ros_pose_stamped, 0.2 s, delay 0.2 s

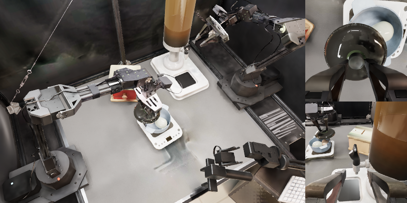R 215 -310 233, 5 91 -42, 100 -6 -1, 37. L 49 52 142, 0 0 -100, -99 -17 0, 25. Camera -411 264 977, 48 -26 -84, -46 -89 1
right_pose: {position: {x: 0.2145, y: -0.3102, z: 0.2329}, orientation: {x: -0.615, y: -0.577, z: -0.388, w: 0.371}}
right_gripper: {position: 0.0366}
left_pose: {position: {x: 0.0489, y: 0.0519, z: 0.1417}, orientation: {x: 0.764, y: -0.645, z: 0.002, w: 0.001}}
left_gripper: {position: 0.0247}

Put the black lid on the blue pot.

right_pose: {position: {x: 0.2146, y: -0.3103, z: 0.2329}, orientation: {x: -0.615, y: -0.577, z: -0.388, w: 0.371}}
right_gripper: {position: 0.0358}
left_pose: {position: {x: 0.0288, y: 0.0276, z: 0.1427}, orientation: {x: 0.749, y: -0.663, z: 0.009, w: 0.009}}
left_gripper: {position: 0.0087}
